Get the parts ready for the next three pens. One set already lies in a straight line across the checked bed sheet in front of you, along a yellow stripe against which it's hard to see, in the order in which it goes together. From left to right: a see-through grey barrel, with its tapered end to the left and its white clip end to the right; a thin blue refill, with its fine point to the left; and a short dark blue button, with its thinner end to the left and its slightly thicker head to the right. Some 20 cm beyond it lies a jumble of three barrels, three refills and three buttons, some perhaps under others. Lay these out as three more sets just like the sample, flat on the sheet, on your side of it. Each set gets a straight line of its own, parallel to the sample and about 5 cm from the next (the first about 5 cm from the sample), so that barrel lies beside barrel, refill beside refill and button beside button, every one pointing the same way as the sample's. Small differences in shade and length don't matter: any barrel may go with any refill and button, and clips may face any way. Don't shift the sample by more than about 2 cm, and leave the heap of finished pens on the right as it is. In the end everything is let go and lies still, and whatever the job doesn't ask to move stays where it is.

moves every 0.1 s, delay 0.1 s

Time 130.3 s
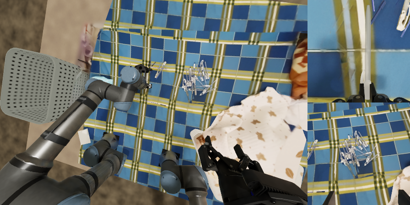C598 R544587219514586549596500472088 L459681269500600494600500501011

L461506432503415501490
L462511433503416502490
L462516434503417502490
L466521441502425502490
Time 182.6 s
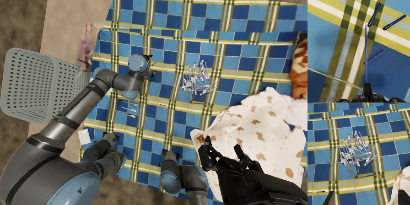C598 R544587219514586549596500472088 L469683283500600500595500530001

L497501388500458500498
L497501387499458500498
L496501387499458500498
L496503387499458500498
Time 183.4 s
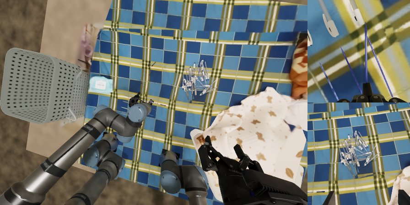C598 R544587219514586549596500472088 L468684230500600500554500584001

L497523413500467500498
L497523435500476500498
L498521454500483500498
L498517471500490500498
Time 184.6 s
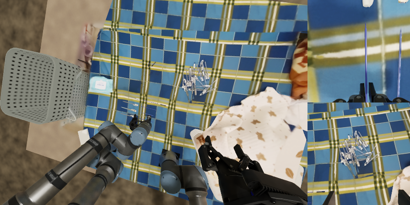C598 R544587219514586549596500472088 L466693207500600500526500597021

L499501498
hold
hold
hold
hold
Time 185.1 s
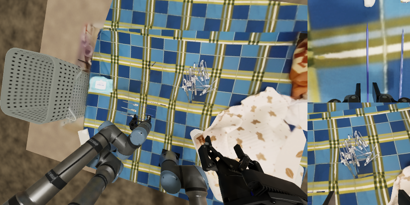C598 R544587219514586549596500472088 L466693207500600499526501597020

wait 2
L501493501
L501487501
L501478506501499500500
L502471512501497500500
L503471535501491500500
L504473556501485500500
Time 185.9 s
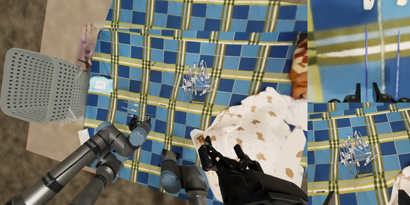C598 R544587219514586549596500472088 L466689208500600499525501597020

L506479580500479500500
L507485597500474500500
L507491609500471500500
L507495615500470500500
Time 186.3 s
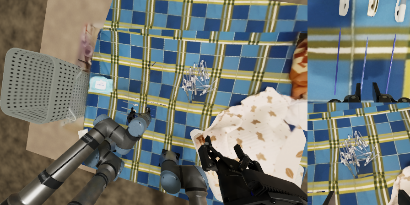C598 R544587219514586549596500472088 L468683224500600500510500600020

L507497618500469500500
L507499619500469500500
L507500620500468500500
L508501620500468500500
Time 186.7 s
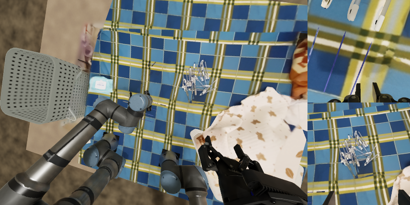C598 R544587219514586549596500472088 L470682252500600500484500599020

L508501620500468500500
L508501620500468500500
L507501619500468500500
L507501617500469500500
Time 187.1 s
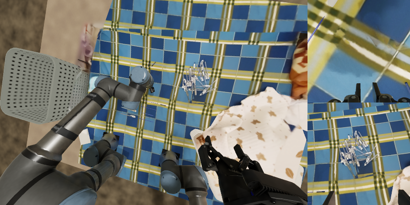C598 R544587219514586549596500472088 L473682284500600500456500590020

L506503605500472500500
L505505593500475500500
L504510569500482500500
L503514548500487500500
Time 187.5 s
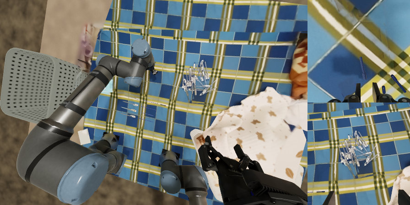C598 R544587219514586549596500472088 L475683308500600500437500577020

L502520529500492500500
L501524516500496500500
L500525509
L500524505
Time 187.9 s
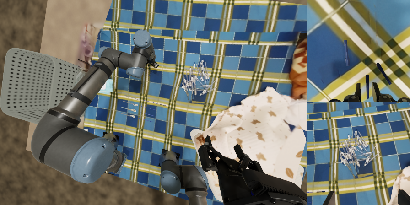C598 R544587219514586549596500472088 L475687315500600500432500573020

L500520503
L500517501
L500513500
L500509500
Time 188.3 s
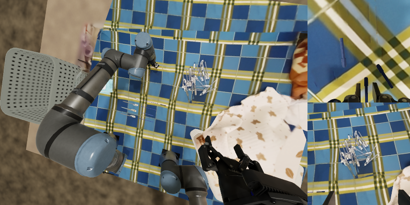C598 R544587219514586549596500472088 L475692315500600500432500573020

L500506500
L500504500
L500503500
L500502500
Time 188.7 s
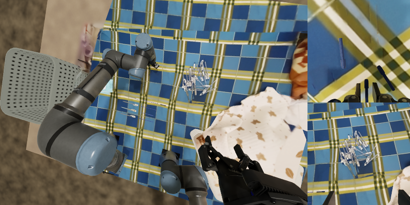C598 R544587219514586549596500472088 L475693315500600500432500573020

hold
hold
hold
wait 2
L500500500500499500480
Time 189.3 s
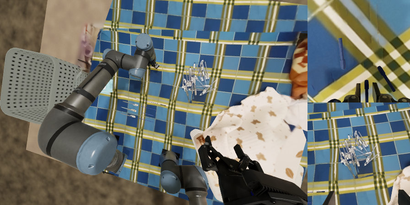C598 R544587219514586549596500472088 L475693315500600500432500573020

L500500500500499500480
L500500500500499500480
hold
L500500500500500500489
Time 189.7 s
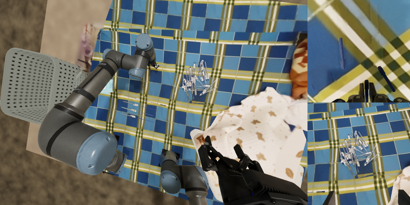C598 R544587219514586549596500472088 L475693315500600500431500573005

L500500500500500500495
L500497500500500500495
L500495500500501500495
L500485500
L500476500
L500470501
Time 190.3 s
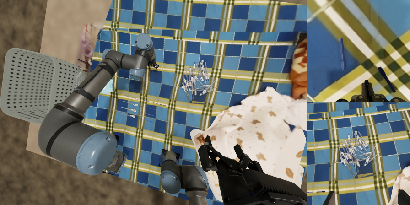C598 R544587219514586549596500472088 L475693315500600499431501573005

L500468501
L500473501
L500478501
L500485502
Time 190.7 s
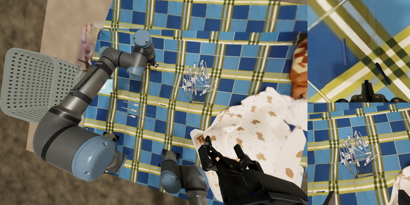C598 R544587219514586549596500472088 L475686315500600499432501573005

L501490502
L501493502
L501495501
L500496501
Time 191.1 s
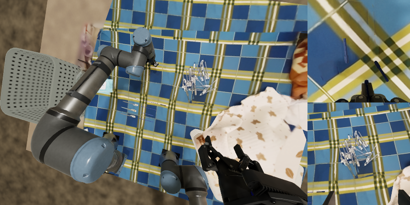C598 R544587219514586549596500472088 L475684315500600499432501573005

L500497501
L500497501
L500498501
hold
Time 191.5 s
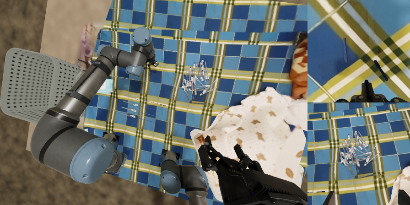C598 R544587219514586549596500472088 L475683315500600500432500573005

hold
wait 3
L501501495500496500495
L502501490500493500495
L507501467500478500495
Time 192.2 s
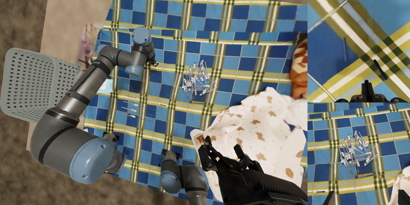C598 R544587219514586549596500472088 L475683315500600500431500572005

L511501447500464500495
L516500424500449500495
L519500408500438500495
L521500397500431500495
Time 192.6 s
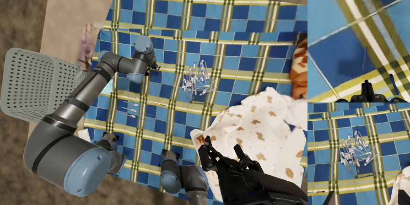C598 R544587219514586549596500472088 L477683305500600500415500552005

L521501391500427500495
L521501388500425500495
L521501386500424500495
L522503385500423500495
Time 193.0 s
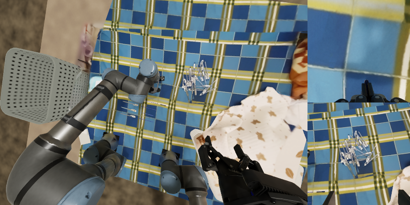C598 R544587219514586549596500472088 L483683277500600500401500490005

L522505383499421500495
L522510382499421500495
L522515381499420500495
L520520390500426500495
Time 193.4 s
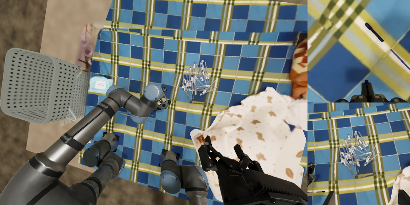C598 R544587219514586549596500472088 L488684253500600500423500437005

L519524398500432500495
L514524420500447500495
L510523440500461500495
L505519463500476500495
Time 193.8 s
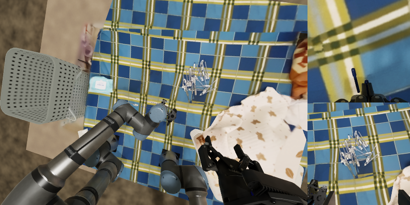C598 R544587219514586549596500472088 L491688233500600500459500409005

L503515479500487500495
L501511489500493500495
L500509494500497501495
L500506496500498501515
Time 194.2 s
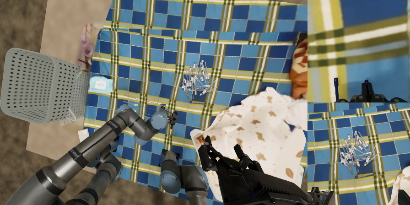C598 R544587219514586549596500472088 L492691227501600500473500404005

L500504497499499501515
L500503498499500500515
L500503498499500500515
L500502499500500500510
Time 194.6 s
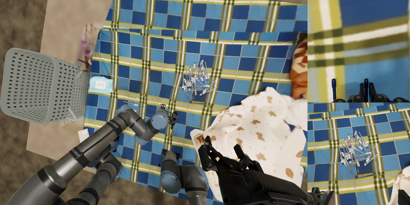C598 R544587219514586549596500472088 L492692226500600500475500403015

hold
hold
hold
hold
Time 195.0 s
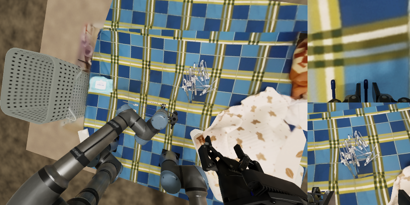C598 R544587219514586549596500472088 L492693226500600500475500403020

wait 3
L500493500
L500487500
L499478505500503500500
L498471510500505500500
L491471533500516500500
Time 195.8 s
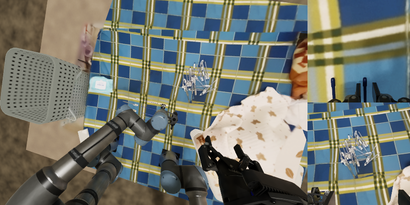C598 R544587219514586549596500472088 L492691226500600500474500403020

L485473554500526500500
L478478577500538500500
L473484593500546500500
L470490603500551500500
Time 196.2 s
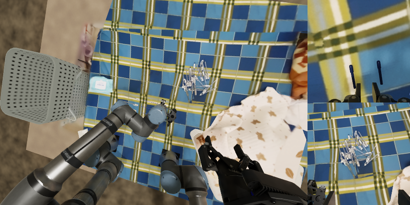C598 R544587219514586549596500472088 L489684239500600500452500412020

L467494609500554500500
L466497612500556500500
L466498614500556500500
L466499614500557500500
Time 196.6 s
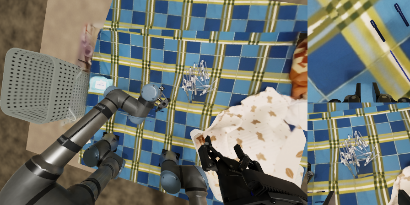C598 R544587219514586549596500472088 L482683265500600500418500442020

L465500615500557500500
L465500613499556500500
L466500612499556500500
L469502600499550500500
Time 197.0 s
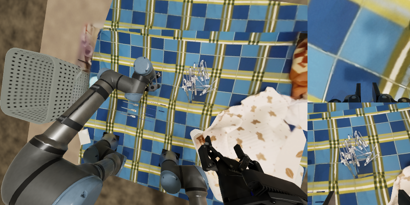C598 R544587219514586549596500472088 L475682289500600500402500480020

L473504589500544500500
L479509566500532500500
L485513546500523500500
L491519528500513500500
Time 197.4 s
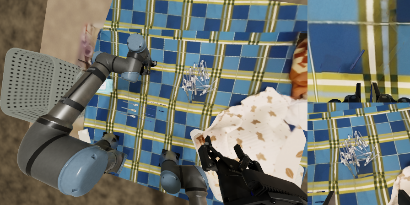C598 R544587219514586549596500472088 L469683311500600500402500517020

L494523516500507500500
L497524509500504500500
L498523505
L499519503
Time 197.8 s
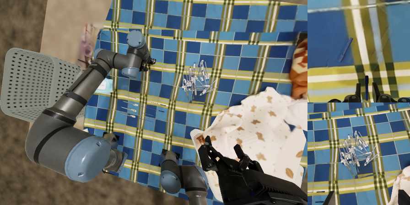C598 R544587219514586549596500472088 L468689316500600500403500526020

L499516501
L499512501
L499509500
L499506500
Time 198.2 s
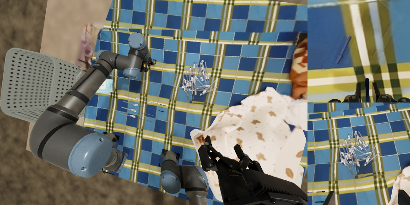C598 R544587219514586549596500472088 L468692316500600500404500527020

L499504500
L499502500
hold
hold
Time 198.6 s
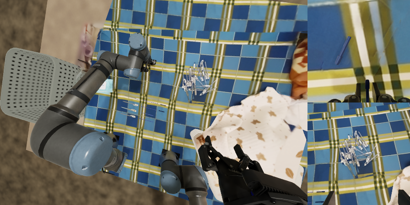C598 R544587219514586549596500472088 L467693316500600500404500527020

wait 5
L500500500500499500480
L500500500500499500480
L500500500500499500480
hold
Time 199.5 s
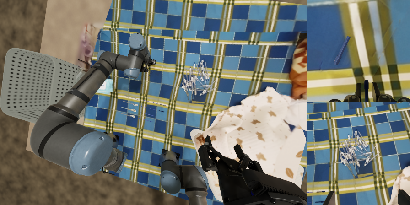C598 R544587219514586549596500472088 L467693316500600500403500526015

L500500500500500500489
L500500500500500500495
L500497500500500500495
L500495500500501500495
L500486500
L500477501
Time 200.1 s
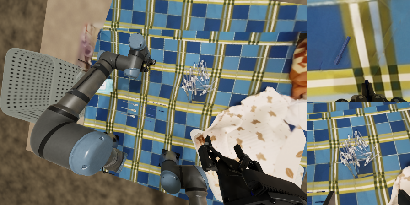C598 R544587219514586549596500472088 L467693316500600499403500526005

L500471501
L500468502
L500473501
L501478501
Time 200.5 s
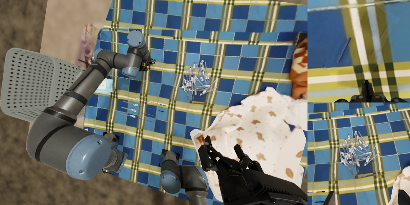C598 R544587219514586549596500472088 L467687316500600499404500526005

L501484501
L501489501
L501493501
L501495501
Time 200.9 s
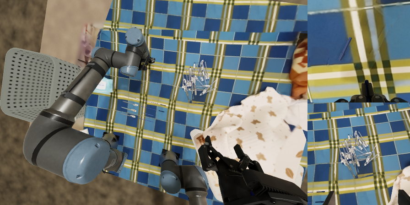C598 R544587219514586549596500472088 L467684316500600499404500526005

L501496501
L501497501
L500498501
hold
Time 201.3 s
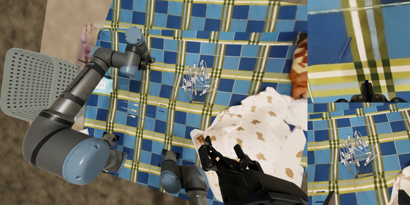C598 R544587219514586549596500472088 L467683316500600500404500526005

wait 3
L501500495500497500495
L502500490500495500495
L507501468500485500495
L512501447500477500495
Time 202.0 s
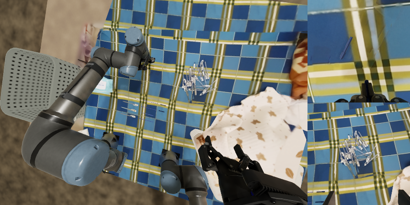C598 R544587219514586549596500472088 L467683315500600500403500525005

L517501425500467500495
L521501409500460500495
L523501398500455500495
L524501392500453500495
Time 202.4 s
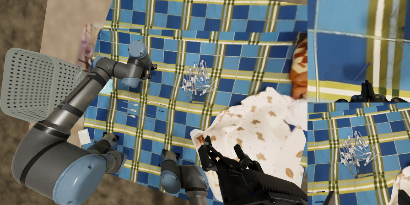C598 R544587219514586549596500472088 L472683297500600500400500496005

L524501389500452500495
L524501388500451500495
L523501387500451500495
L523501387500450500495
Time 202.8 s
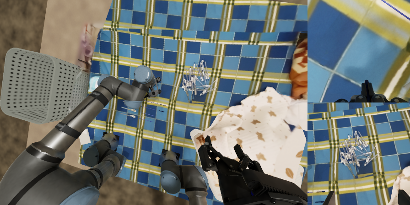C598 R544587219514586549596500472088 L477683274500600500407500462005

L523503387500450500495
L523505387500450500495
L523510388500451500495
L523515390500452500495
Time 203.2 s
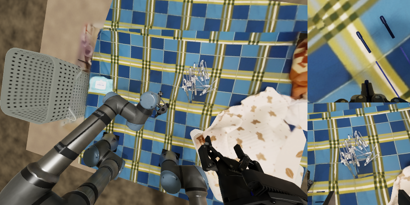C598 R544587219514586549596500472088 L483683244500600500434500424005

L520520401500457500495
L518523412500462500495
L512522435500472500495
L508521454500480500495
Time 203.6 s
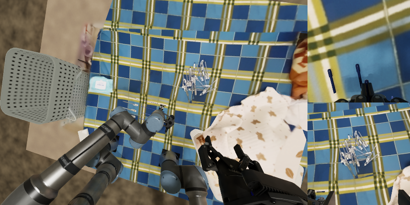C598 R544587219514586549596500472088 L488687223500600500461500408005

L504517472500488500495
L502515484499493500495
L500512492499496500495
L500509496
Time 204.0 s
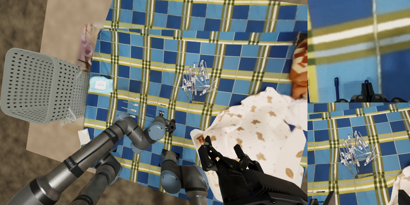C598 R544587219514586549596500472088 L489691215500600500473501404005

L499506497499499500515
L499504498500500501515
L499503498500500501515
L499503499500500501515
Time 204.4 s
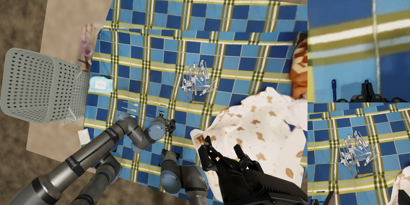C598 R544587219514586549596500472088 L489692214501600500474500403008

L499502499500500501510
hold
hold
hold
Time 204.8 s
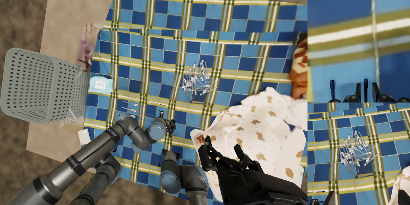C598 R544587219514586549596500472088 L489693214500600500474500403020

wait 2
L500493501
L501487501
L500478505500503499500
L499471510500506499500
L494471532500521499500
L490473552500535499500
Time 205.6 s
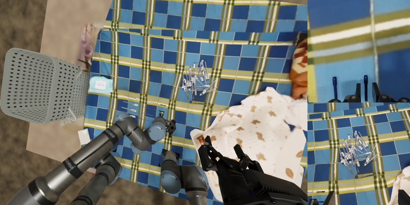C598 R544587219514586549596500472088 L489689215500600500472500404020

L486479574500550499500
L482484589500561500500
L480490600500568500500
L478495605500572500500
